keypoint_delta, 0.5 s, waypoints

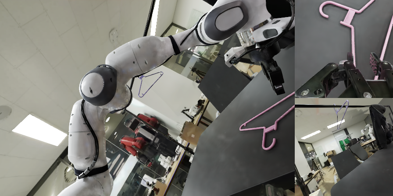R 397 251 439, -35 80 48, 80 -1 60, 35. Camera 327, 31 -19 93, 53 85 0

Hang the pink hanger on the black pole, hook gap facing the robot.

R496517505504504495495504492
